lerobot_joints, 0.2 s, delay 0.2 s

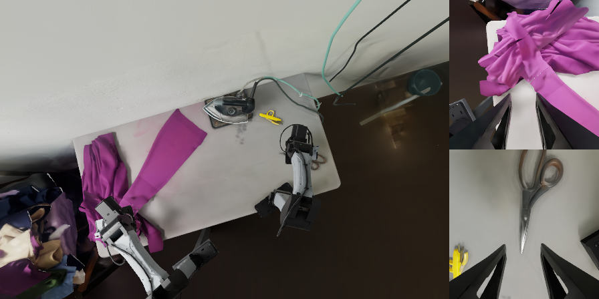R joints -48 80 47 -53 11 79, 129 -420 69, -9 -17 -98, -79 61 -3, 55. L joints 6 96 90 -75 -17 -62, 325 317 195, 10 31 -95, 94 -35 -2, 40. Camera 228 -102 1236, 9 -7 -99, -59 -80 0
{"right_j1.pos": -47.9, "right_j2.pos": 79.9, "right_j3.pos": 46.6, "right_j4.pos": -52.8, "right_j5.pos": 10.7, "right_j6.pos": 79.1, "right_grip.pos": 56, "left_j1.pos": 6.2, "left_j2.pos": 96.3, "left_j3.pos": 89.8, "left_j4.pos": -75.4, "left_j5.pos": -17.4, "left_j6.pos": -62.0, "left_grip.pos": 41}

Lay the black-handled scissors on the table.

{"right_j1.pos": -55.8, "right_j2.pos": 83.1, "right_j3.pos": 50.6, "right_j4.pos": -55.5, "right_j5.pos": 10.3, "right_j6.pos": 79.8, "right_grip.pos": 57, "left_j1.pos": 6.2, "left_j2.pos": 96.3, "left_j3.pos": 89.8, "left_j4.pos": -75.4, "left_j5.pos": -17.4, "left_j6.pos": -62.1, "left_grip.pos": 41}
